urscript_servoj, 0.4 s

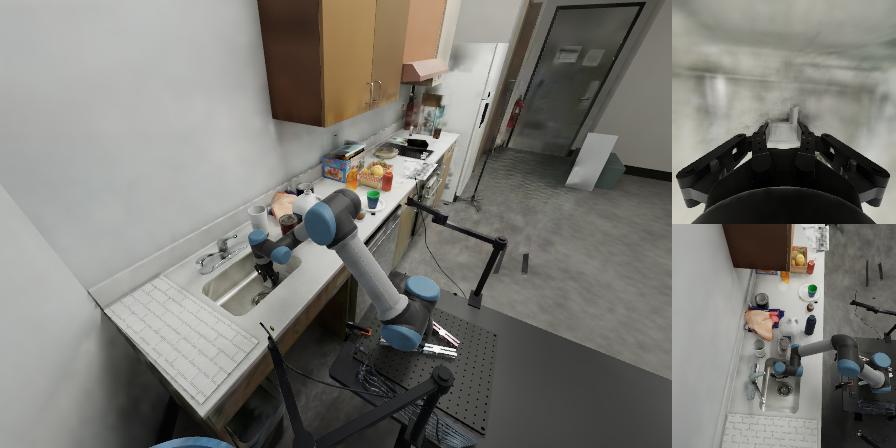R joints -182 -46 91 -135 -94 84, 680 95 21, 1 -7 -100, -100 -6 0, 43. Camera -75 686 984, 44 -70 -57, -85 -53 0
servoj([-3.1737, -0.7981, 1.5822, -2.3625, -1.6416, 1.4739])
rq_move(127)

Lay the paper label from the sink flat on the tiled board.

servoj([-3.1663, -0.8834, 1.5664, -2.2611, -1.6414, 1.4806])
rq_move(246)
